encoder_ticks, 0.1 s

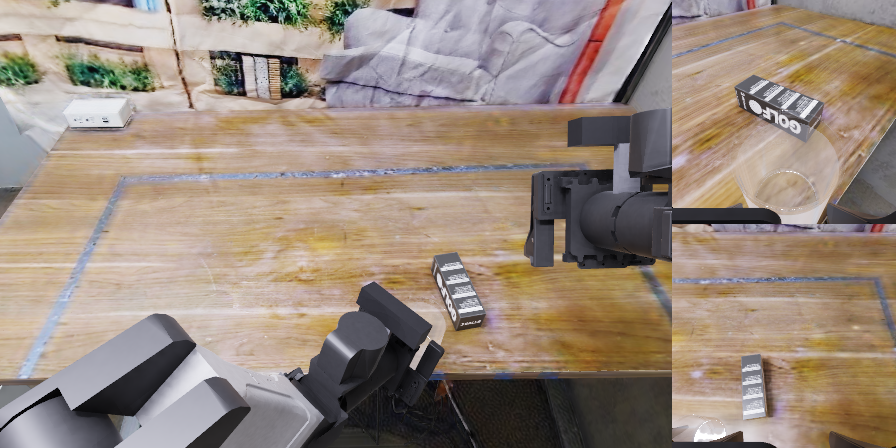R joints -1 73 72 -41 -1 0, 341 -250 231, 74 1 -67, 1 -100 0, 74. L joints -46 109 40 45 0 0, 318 -79 29, 64 -66 -39, -72 -70 0, 74. Camera 4 21 647, 68 0 -73, -2 -100 -2
2039,2880,2867,1581,2037,2043,74,1525,3286,2507,2561,2047,2047,74

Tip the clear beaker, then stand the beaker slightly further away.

2039,2880,2867,1581,2037,2043,74,1523,3322,2560,2569,2046,2046,74
